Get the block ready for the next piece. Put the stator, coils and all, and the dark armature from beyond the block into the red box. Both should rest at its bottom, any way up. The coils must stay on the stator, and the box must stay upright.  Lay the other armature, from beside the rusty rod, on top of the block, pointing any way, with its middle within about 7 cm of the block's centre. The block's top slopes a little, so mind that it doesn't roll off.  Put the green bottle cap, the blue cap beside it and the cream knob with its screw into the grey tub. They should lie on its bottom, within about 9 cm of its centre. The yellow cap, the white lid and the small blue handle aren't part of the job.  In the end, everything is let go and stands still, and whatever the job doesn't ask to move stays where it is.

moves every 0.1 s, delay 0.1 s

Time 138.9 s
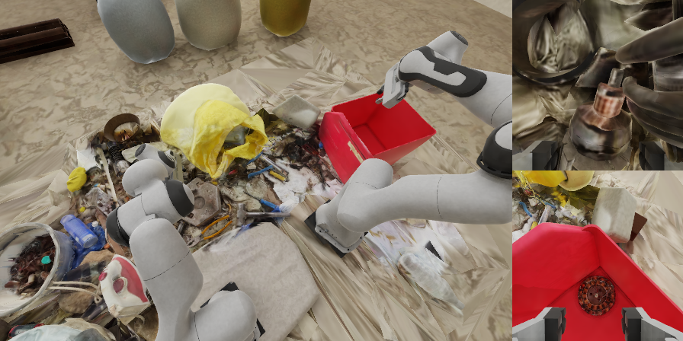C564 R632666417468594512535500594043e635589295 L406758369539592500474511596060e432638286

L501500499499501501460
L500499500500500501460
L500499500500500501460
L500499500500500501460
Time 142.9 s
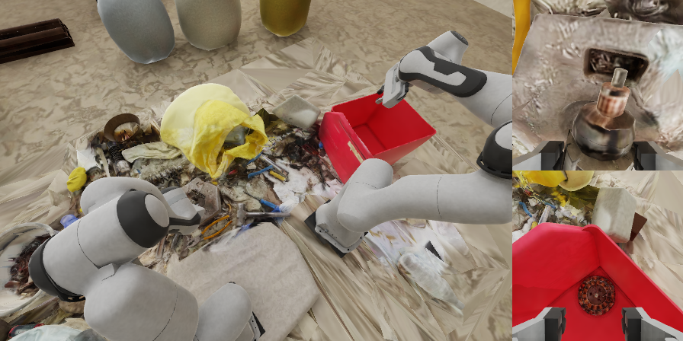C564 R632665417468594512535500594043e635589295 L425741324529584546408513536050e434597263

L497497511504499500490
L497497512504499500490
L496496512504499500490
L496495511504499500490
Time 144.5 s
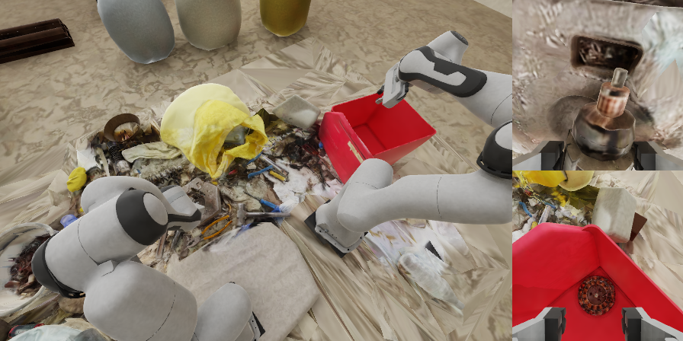C564 R632665417468594512535500594043e635589295 L424742327528583549407511535050e433599264

L501498499501500499521
L501498499501500499521
L501498498500500499520
L501500497
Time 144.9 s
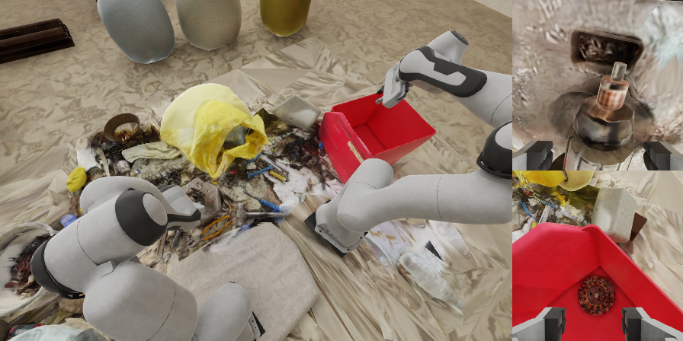C564 R632665417468594512535500594043e635589295 L424740328529582550407511535070e433598263

L502503495
L503505494
L503505494
L502503494
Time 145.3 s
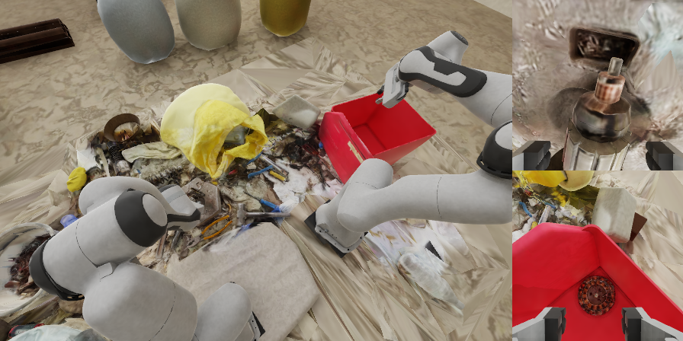C564 R632665417468594512535500594043e635589295 L424740328529582550407511535070e433598263

L500501495
L495490491
L490480487
L482472484499500500492
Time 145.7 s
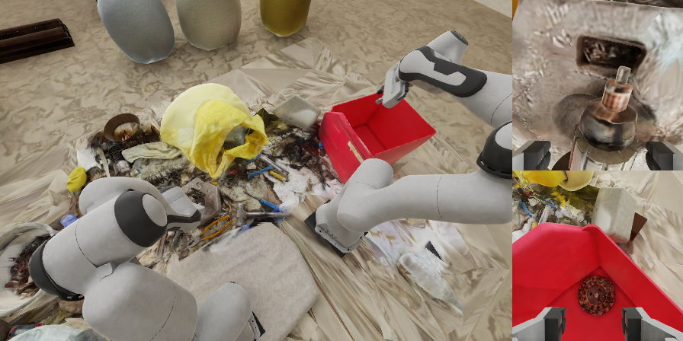C564 R632665417468594512535500594043e635589295 L424740326529582549407511535070e433597261

L476466484500500500492
L478471487500505502500
L481479491499510503500
L485487494497517505500
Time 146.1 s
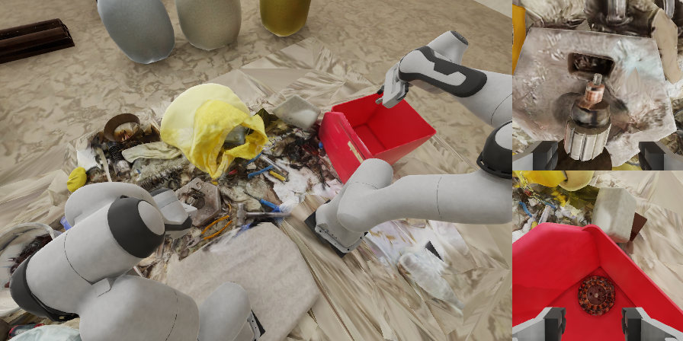C564 R632665417468594512535500594043e635589295 L417732323529582549408509539059e435592257

L487493498496521506500
L484497501496523507496
L481498504497524508500
L477498509497525508494
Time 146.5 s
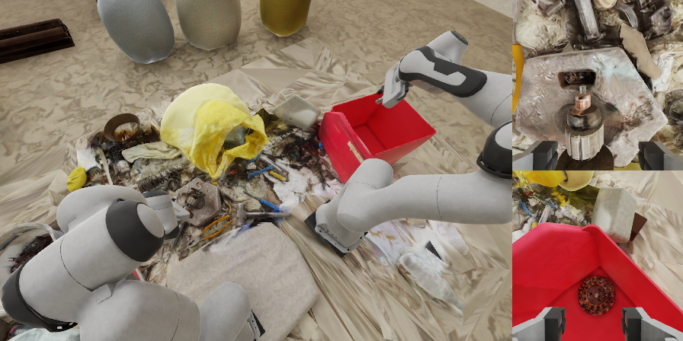C564 R632665417468594512535500594043e635589295 L413731321534586539420504560052e436591255

L474499512497525509500
L472501514497525509500
L471503515497524509500
L470507515496525509496
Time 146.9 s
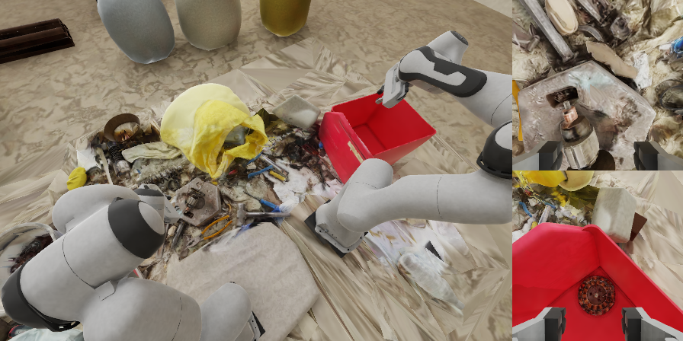C564 R632665417468594512535500594043e635589295 L406728322534590528438499579052e436591256

L469509515496525509500
L469512515496526509495
L469513515497527509500
L469514515497528510500
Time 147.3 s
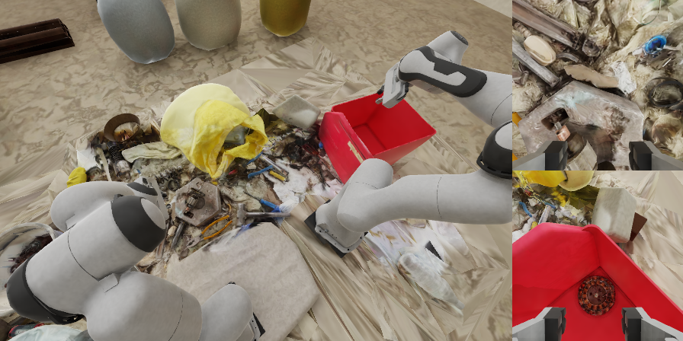C564 R632665417468594512535500594043e635589295 L400728324533593518457497590045e435593258

L470515515497528510500
L472515515497528510495
L473516515497528510495
L474517515496528509500
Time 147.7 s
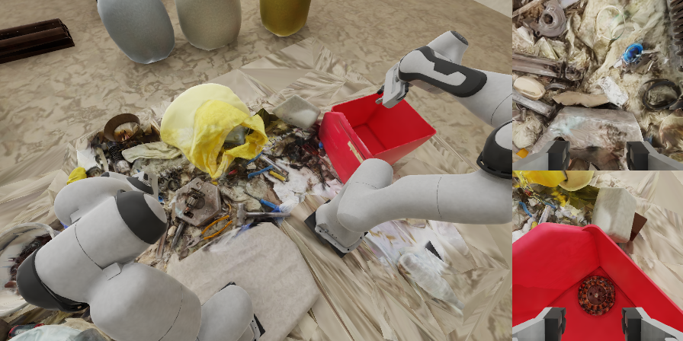C564 R632665417468594512535500594043e635589295 L392730326526596507486496599037e434596262

L474518515496528509500
L473520516496528510500
L472522517496528510500
L473525517496528510500
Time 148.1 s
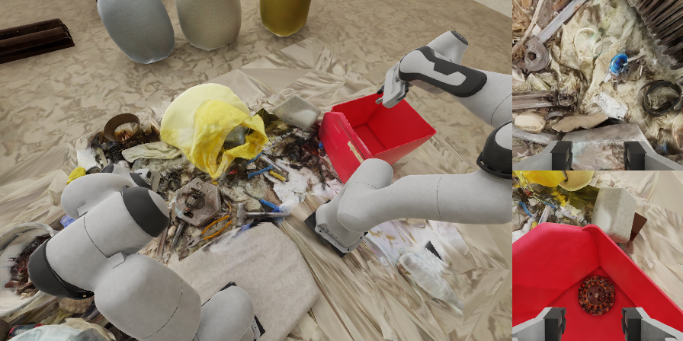C564 R632665417468594512535500594043e635589295 L387733328519598499512499599037e433601265

L474527518497528510500
L475529518497528511500
L476530519497528512500
L477531520497529512500
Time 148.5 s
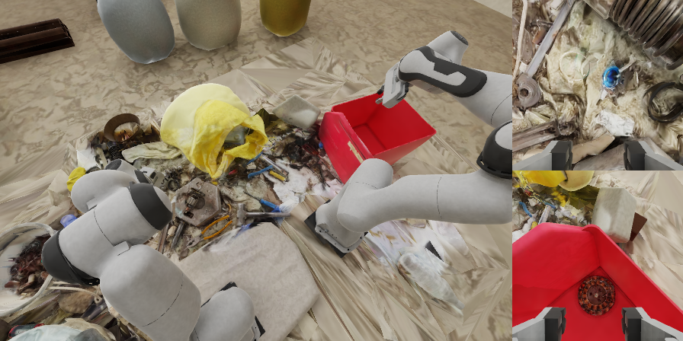C564 R632665417468594512535500594043e635589295 L382738330510599492538504592037e432606270

L479531520498528512500
L482525518499521509500
L483523516499519509500
L483520515499518509500
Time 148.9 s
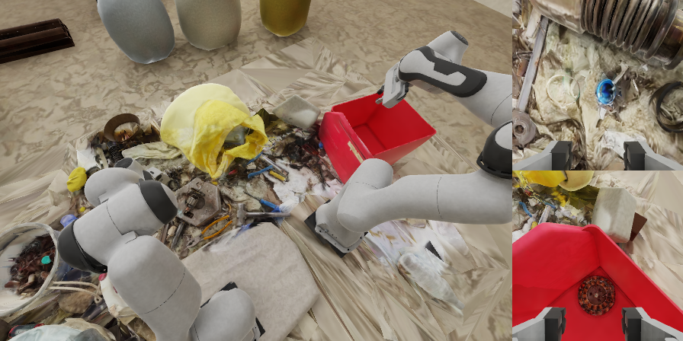C564 R632665417468594512535500594043e635589295 L379745333501599489556509582037e431611274

L483519514499517509500
L485517514499515508500
L487517514499514507500
L487516514500514507500
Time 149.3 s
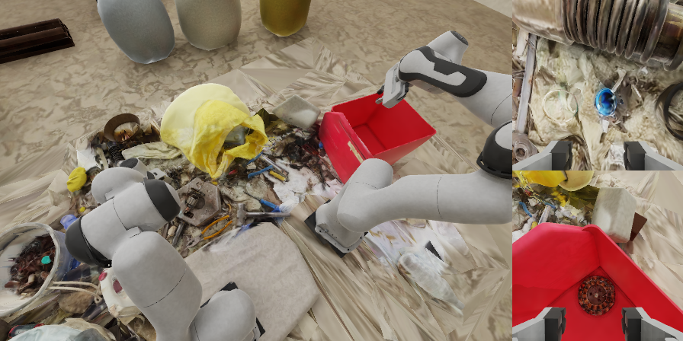C564 R632665417468594512535500594043e635589295 L377747334496599488565512575037e431614276

L487516514500513507500
L487516513500513507500
L488514512500510506500
L490511511500508505500
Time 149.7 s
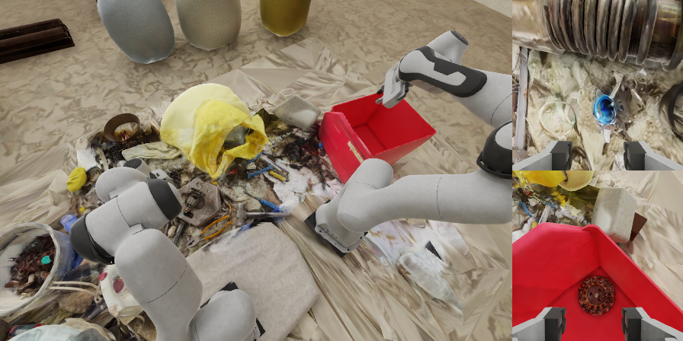C564 R632665417468594512535500594043e635589295 L376750335492599488572514568037e431616277

L491509511500506505500
L491507510500505505500
L491507510500504504500
L492507510500504504500
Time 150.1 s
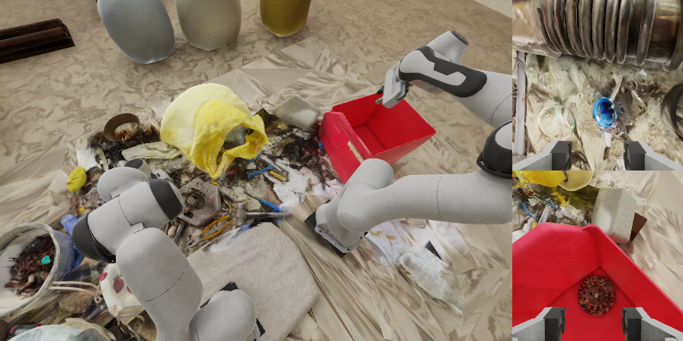C564 R632665417468594512535500594043e635589295 L376751336491599488573515566037e431618278

L493507509500503503500
L496506506500502502500
L498504503
hold
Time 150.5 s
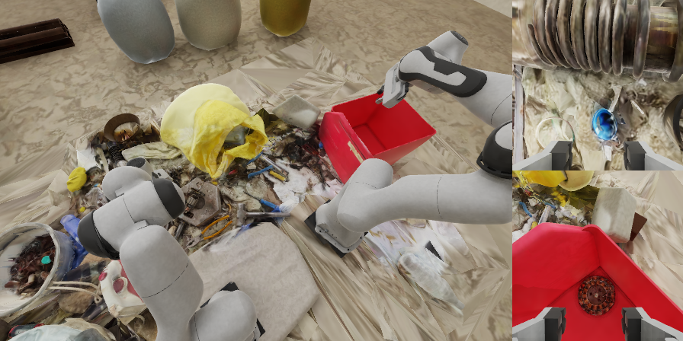C564 R632665417468594512535500594043e635589295 L374753338487598488575517564037e432620280

L499498499
L500497499
L500497499
L501497499
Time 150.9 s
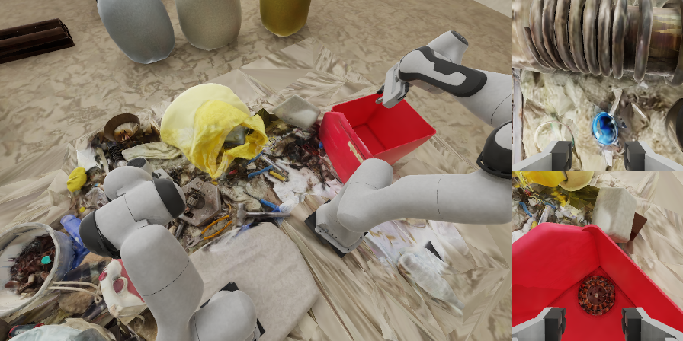C564 R632665417468594512535500594043e635589295 L373753339487598488575518564037e432621280

L501498499
L501498499
L501498499
L501498499
L501498499
L501498499
L501498499
L502498499
L502498498
L502499498
L502499498
L502500498
L502500498
L503509497500501500500
L504517497500502500500
L503516498
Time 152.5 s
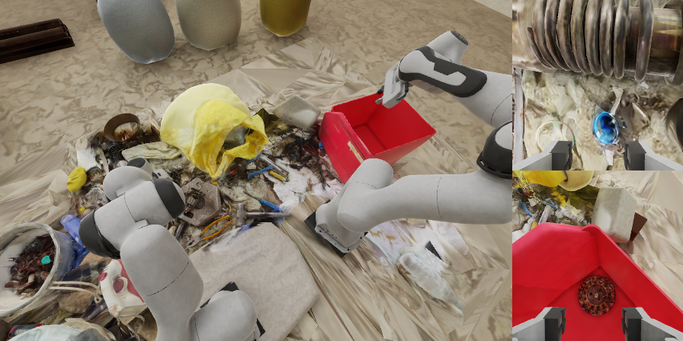C564 R632665417468594512535500594043e635589295 L374753338487598488575518564037e432621280

L500521500
L498524503
L497524504
L496525505
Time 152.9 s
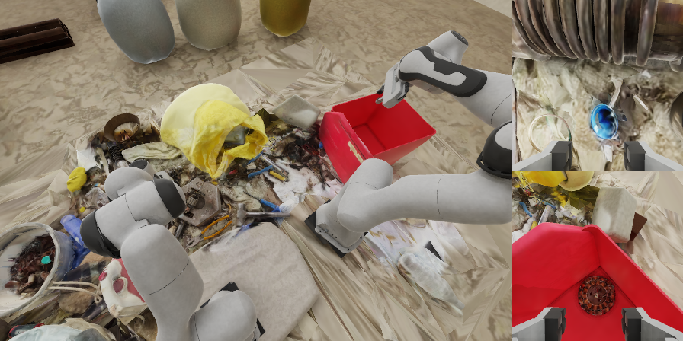C564 R632665417468594512535500594043e635589295 L375757336488598487575518563037e431622280

L495523507
L494522508
L493520509
L492519510
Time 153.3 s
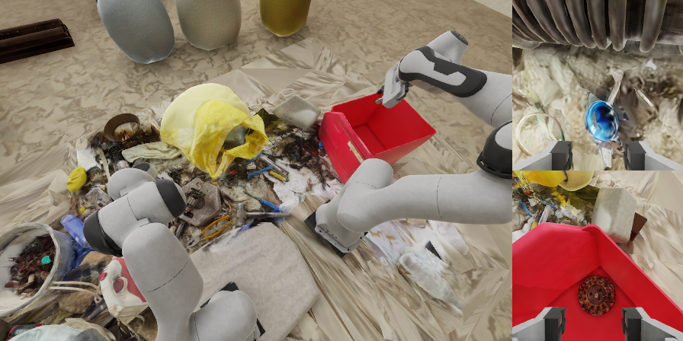C564 R632665417468594512535500594043e635589295 L376760335488598487576518563037e431624281

L492518510
L492518510
L492518510
L493516510
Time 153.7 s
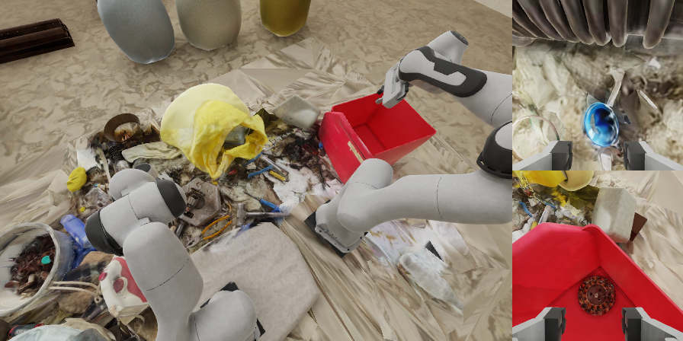C564 R632665417468594512535500594043e635589295 L376762335488598487576518563037e431626282

L493514510
L493513510
L493512510
L493511510
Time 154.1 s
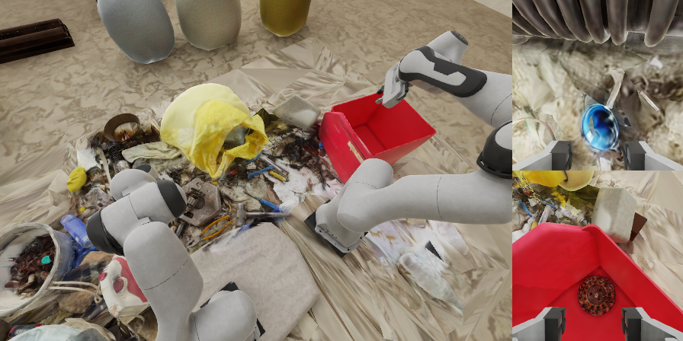C564 R632665417468594512535500594043e635589295 L376763336488598487576518563037e430627282

L494511508
L496509505
L497505503
L499501501
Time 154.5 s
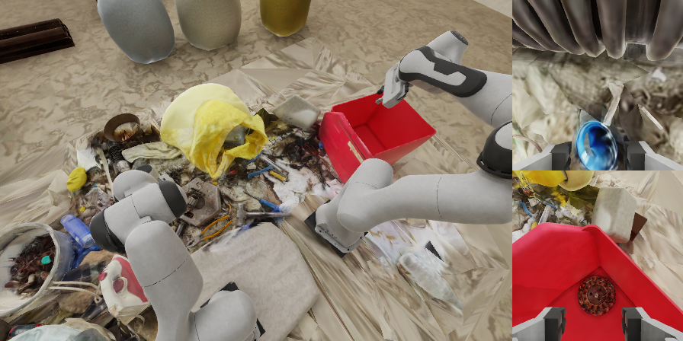C564 R632665417468594512535500594043e635589295 L374765337487598489576517563038e430630283

hold
L499500501500501500495
L499500501500501500495
hold
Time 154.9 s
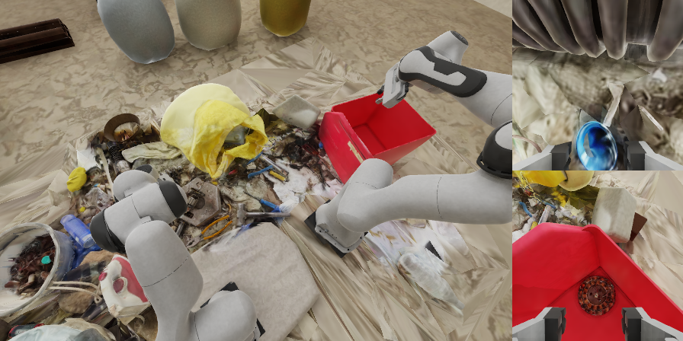C564 R632665417468594512535500594043e635589295 L374765337487598488576518563029e430630283

L502501504
L501501503
L501501503
L501501503
L501501503500501500496
L501501503
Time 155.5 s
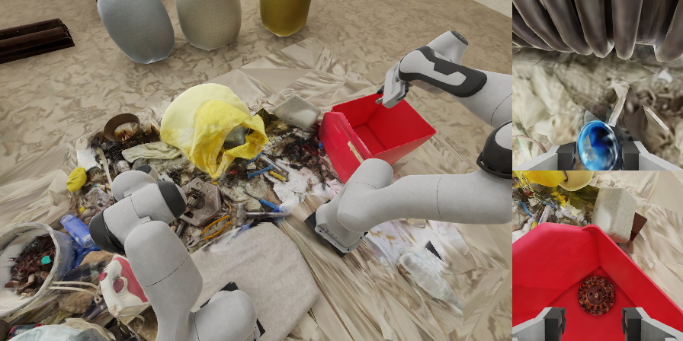C564 R632665417468594512535500594043e635589295 L374765337487598488576518563030e429630283

L501501503
L503501504
L503501504
L503501504
L503501504501501500493
L503501504501501500493
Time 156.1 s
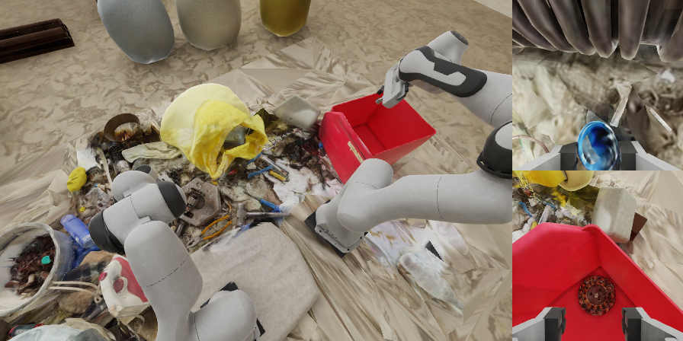C564 R632665417468594512535500594043e635589295 L373765337487598488576518563027e429630282

L503501504501501500494
L503501504501501500504
L503501504
L503501504
L503501504
L503501504
L503501504
L503501504
L503501504
L503501504
L503501504
R486499493500498499500 L503491504
R473499487501495499500 L503480504
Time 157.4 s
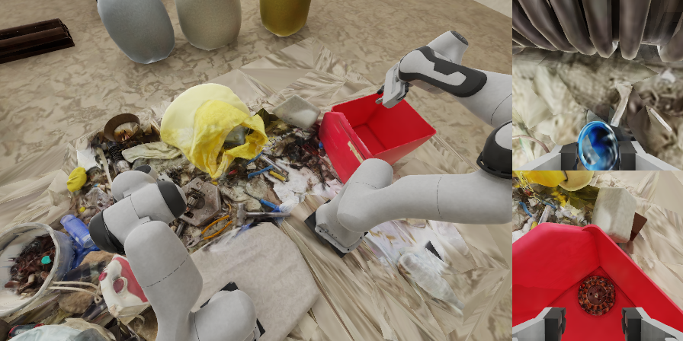C564 R632665417468594512535500594043e635588294 L373765337487598488576518563027e429629282

R466500483501494498500 L503474504
R463502480501494498500 L500461500
R464503478502495498500 L498450494
R470503481502496499500 L499449489
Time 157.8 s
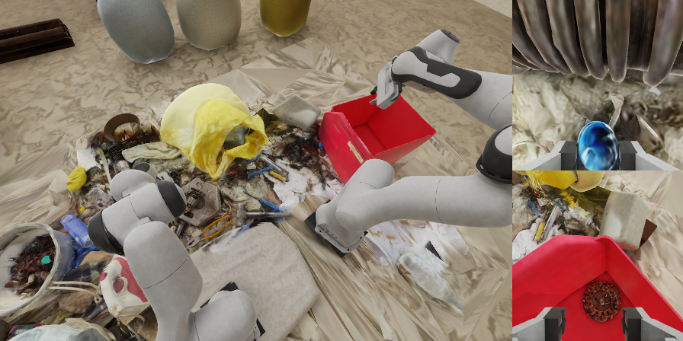C564 R621664413469595509528500596043e633587292 L372760340485599491575517564027e429627281

R469502480503496498506 L493451477498498497500
R466502479504495498506 L488454468498496497500
R463502478504494497505 L483457462499494496500
R470502481504496497500 L488465465499495496500
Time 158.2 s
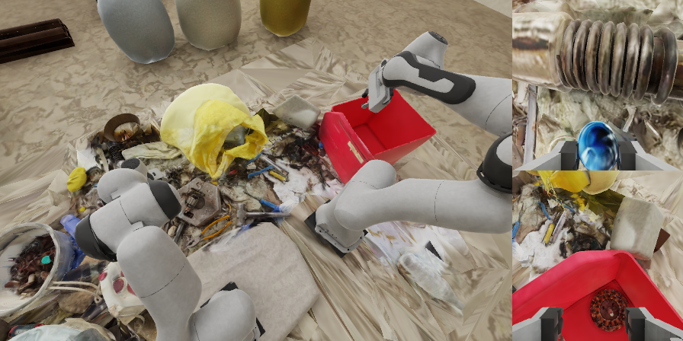C564 R611664408469595507522500598048e631587288 L365749337485598492572517567027e428620277

R468502481504495497500 L488467465500495496500
R466502480505495497500 L488468466500495495500
R462502478505494497500 L487468466501495495500
R458501476505494496507 L484466465501494494500
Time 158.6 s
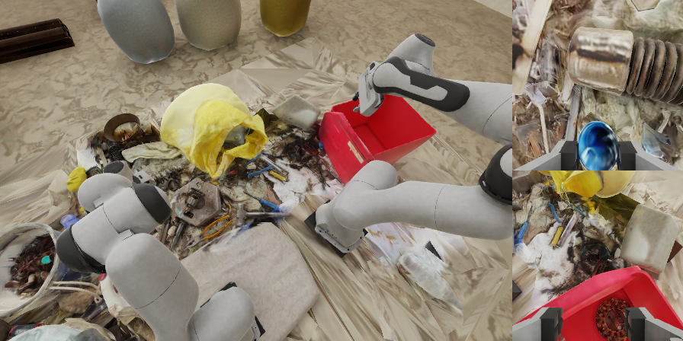C564 R600664403471596505515500599048e631588285 L356742330485599492568516572027e425615272

R457501476506493496507 L484465464502493494500
R458501476506493496500 L485465465502493494500
R459502476506493496500 L485465466503493494500
R459502477506493497500 L486466467503493494500
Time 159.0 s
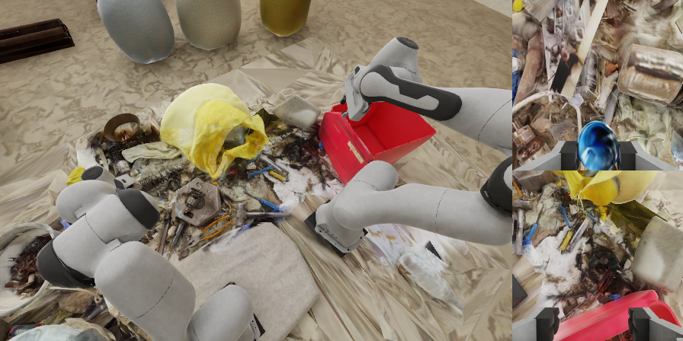C564 R587664397473596503507498600053e631589282 L345735321486599493562514578027e422612267

R460502477506494497500 L487467468503494494500
R458502478506494497506 L486467469503494494500
R456501478506493497506 L485467471503494494500
R455501478505493497500 L484467472503494494500
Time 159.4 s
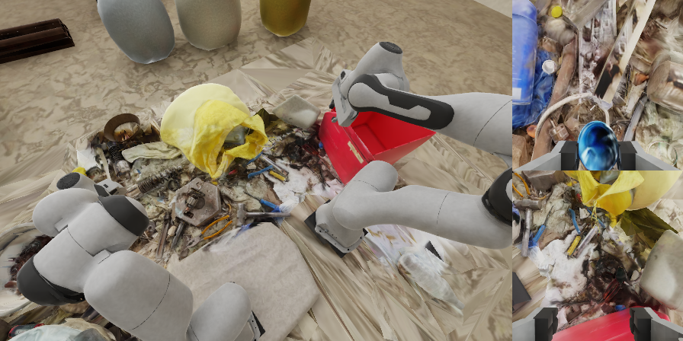C564 R575664390477597503499497600058e631590280 L335728312488599495555511583027e419609261

R453500478505493498500 L483467474503494494500
R452500478505493498500 L482467475504493494500
R452500478505492499500 L482468476504494494500
R452500478504492499507 L481469475504493494500
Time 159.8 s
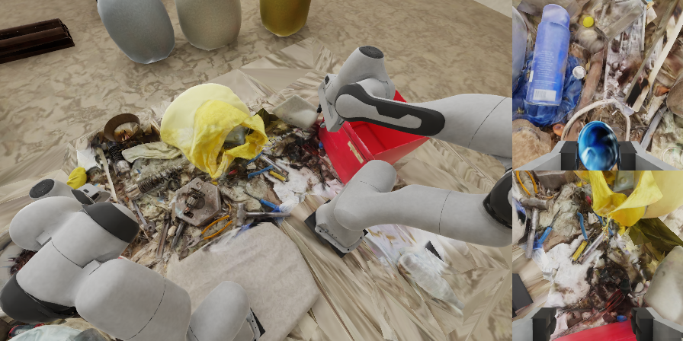C564 R562663385481598504491494599058e632589282 L325721304489599496548508587027e417607256

R452500477503493500507 L480470475505493495500
R452500477503493500500 L480471475505493495500
R452501478503493500500 L479473474505493495500
R452503478503493499500 L479474474505493494500
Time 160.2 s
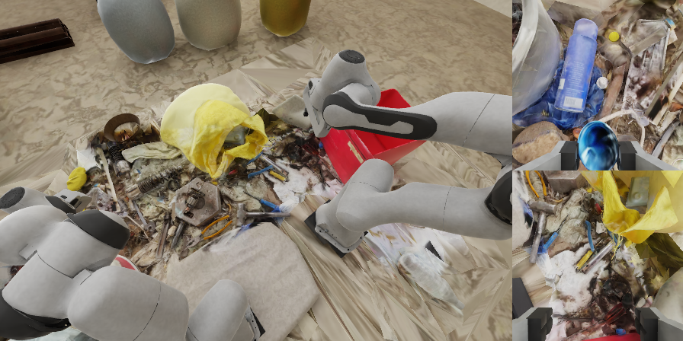C564 R548662378483598504482493598064e632588285 L315714296490599499540505591027e414606251

R452504479503493499500 L479476475505493494500
R452507480502492498506e488487526 L477480474505494495500
R451510481502492497506 L475484474505495495500
R451511482502492497500 L474488475505496495500
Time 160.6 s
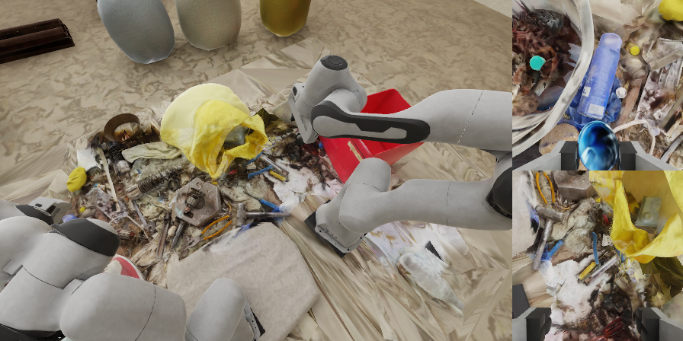C564 R536662371484599504473492596068e631587290 L306708286491600501532502595027e411607247

R450512483502492497505 L473493474505496495500
R450512484502492496505 L472495474505495496500
R451511486502492496500 L472497475505495496500
R450512486502493496500 L472499475505495496500
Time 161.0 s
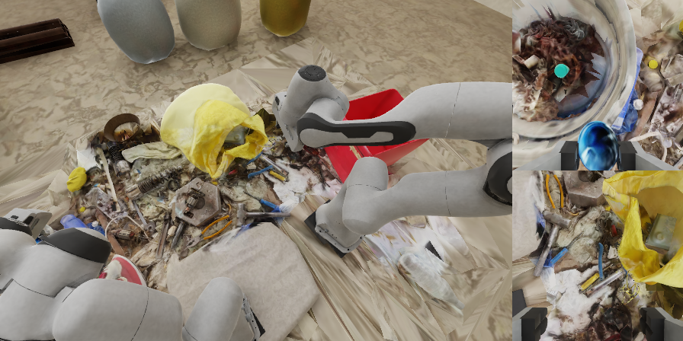C564 R524664365486599504465491593072e627583297 L297706277492600503525499597027e407610243

R449513487502493497500 L471499475505495496500
R449514487502494497500 L471500475505495496500
R449516486502494497500 L472506476506495496500
R449518486502494496500 L472511478506495496500
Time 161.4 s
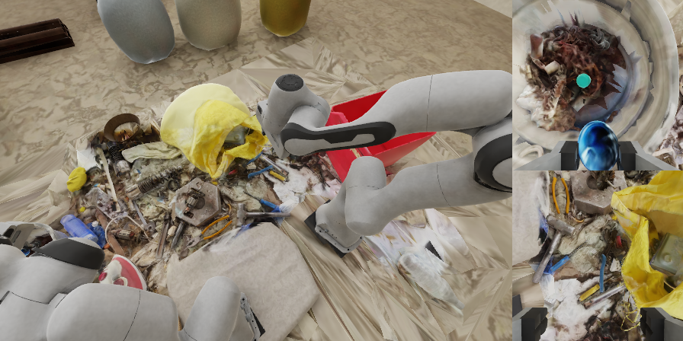C564 R510668358489599504456492590072e615578303 L286707265493600505516496599027e400618238

R449519486502494497500 L473515479506495497500
R449521486502494497500 L479525487505497497500
R450522486502493497500 L484533494505500497500
R451523486502493497500 L489538500504501497500
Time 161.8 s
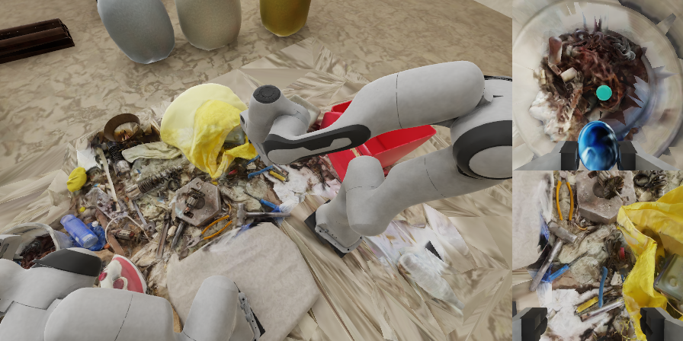C564 R498672353491600504449492586072e602574308 L279715256494600507509494599027e395628235

R451524486502493497500 L494541506504502498500
R450525486502493497500 L498542509504503498500
R451526486502492497500 L499540510504503499500
R451527486503492497500 L499535510504503500500
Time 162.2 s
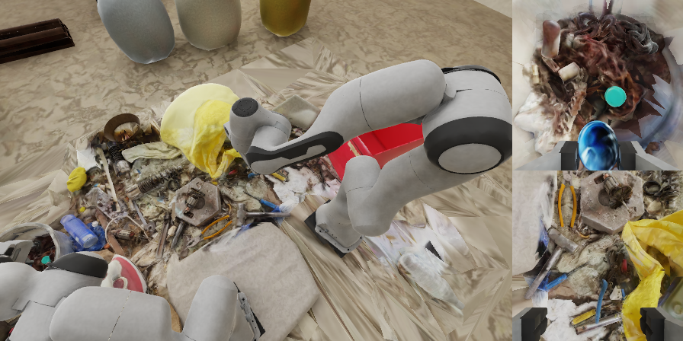C564 R486678347495600504444493582072e588572310 L278730255496600506509494599027e392639234

R451528486503491498500 L499530510504503500500
R451528487502491498500 L499526509504503500500
R452529487502490498500 L500523509504503501500
R451529487502490498500 L501522509505503501500
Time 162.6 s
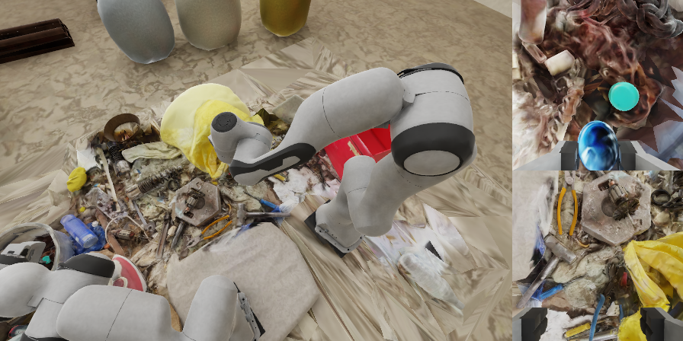C564 R474685341498600506438494578072e573573309 L278741255496600506509494599027e391647234

R452528487502490498500 L502521509505503501500
R451528487502490498500 L502517509504502500500
R451528486502490498500 L501512509504502500500
R451528487501490499500 L500508509504502500500
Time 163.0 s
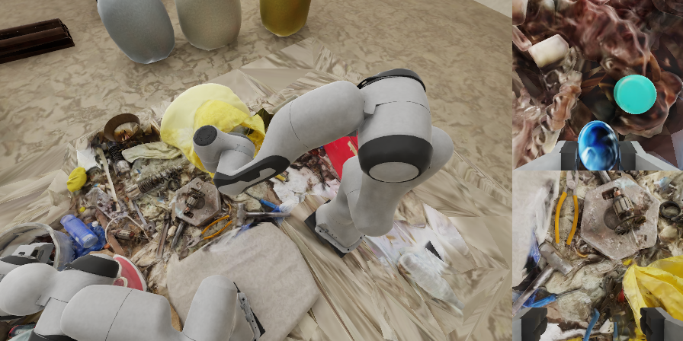C564 R464691337500600507432495573072e560576308 L279748255496600507509494599027e391652234

R451530487501489498500 L499502509504502501500
R451530488502488498500 L498498509504502501500
R452530488502487497500 L499496509504502500500
R452532489502489497500 L499494509504502500500
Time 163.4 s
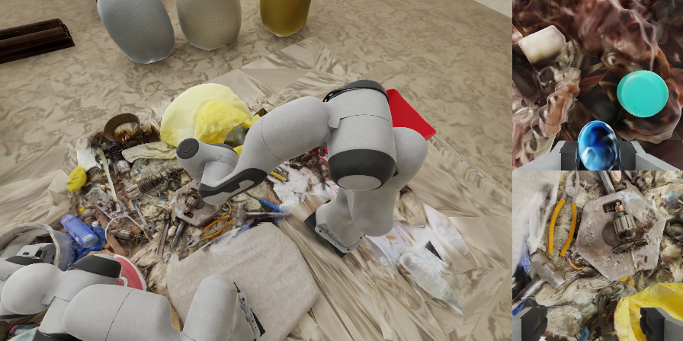C564 R451700331502600508425496566072e546583307 L279751255496600507509494599027e391654234

R453533490501490497500 L499494509504502500500
R454533492501491498500 L500495509504502500500
R455534494501491498500 L501495507503502500500
R458533496501492498500 L501497505
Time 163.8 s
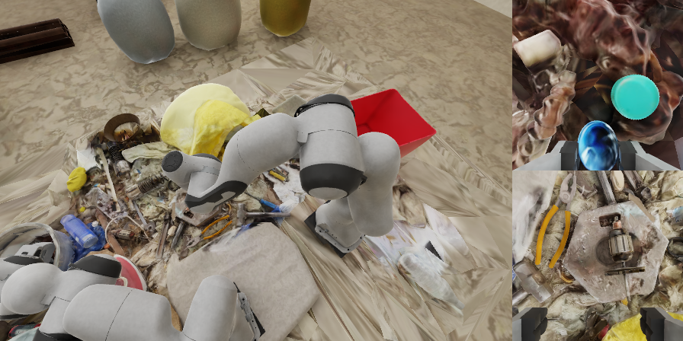C564 R439708328504599510420497559072e534591305 L279750257495599510510491599027e391654234

R462530497501492498500 L501497503
R467525499500493498500 L501498502
R475518500500494499500e479523505 L502498501
R479514501500495499500 L502498501
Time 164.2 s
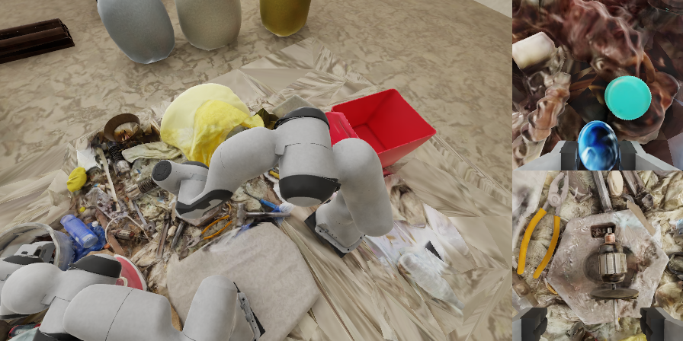C564 R431716326506599511417499555072e526598305 L279750258495599511511490599027e391654234

R482511502500495499500 L502498500
R483509504501495499500 L501498499
R484509505501495499500 L501498498
R485509506501495500500 L501499498
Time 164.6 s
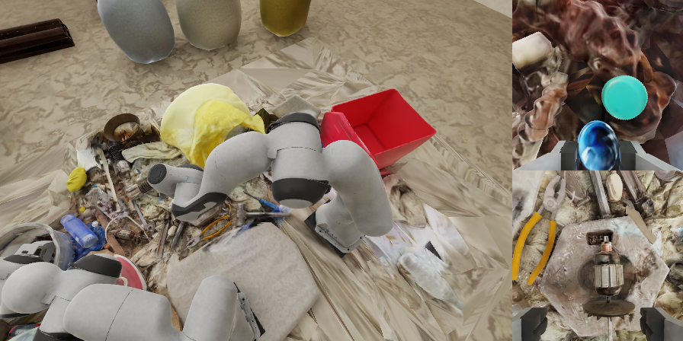C564 R428719324507599510416500554072e523602305 L279750258495599511511490599027e391654235

R486510506501495500500 L502499498
R487510506501495500500 L502500498
R487509506501495500500 L502500498
R489507506501496500500 L502500498
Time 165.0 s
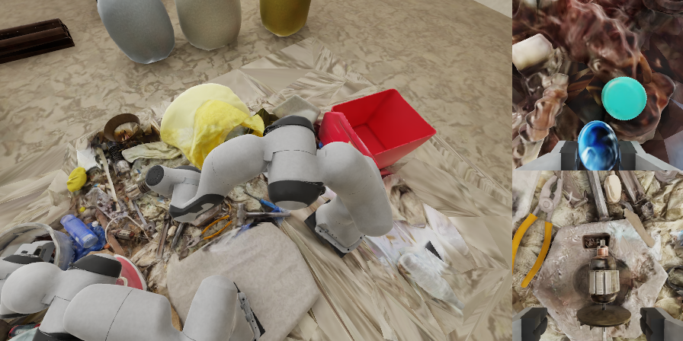C564 R426721324507599510415500552072e521605305 L279749258495599511511490599027e391654235

R491505506501496500500 L502500499
R493503506501497500500 L502500500
R494502506501497500500 L502500500
R494501506501497500500
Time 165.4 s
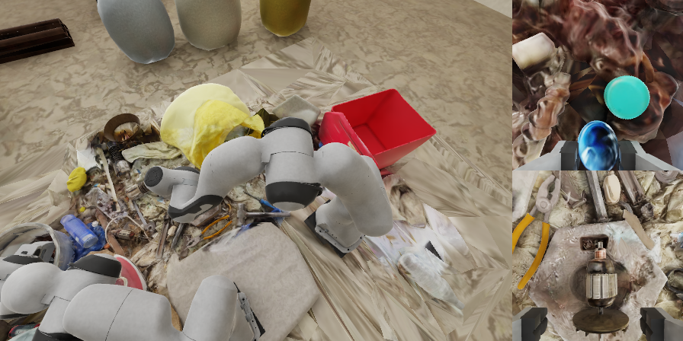C564 R425722324507599510415501552072e520606305 L279750258495599510511490599027e391654235

R494501506501497500500
R495502506501497500500
R497502505
R498502503
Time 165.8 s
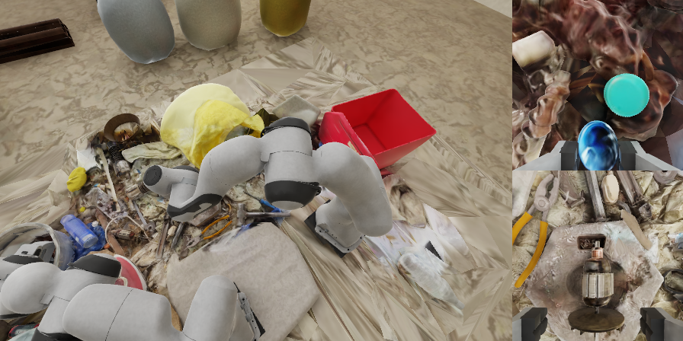C564 R424722326507599511413500550072e519607306 L279749258496599510511490599027e391653235

hold
hold
hold
R501499499
